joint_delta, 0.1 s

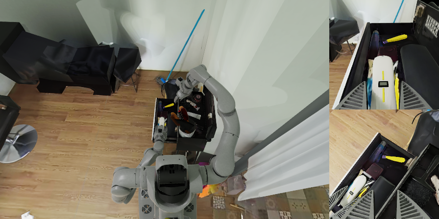R joints 58 -25 -109 -59 115 -75 1, 619 -97 188, 15 23 -96, 52 -85 -12, 38. L joints 64 15 33 -123 -28 42 42, 504 36 -30, 82 -8 -57, -11 -99 0, 59. Camera -163 38 1340, 52 -2 -85, -4 -100 0

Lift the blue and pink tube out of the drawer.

R528496421495690540378502 L502500501500499497499502
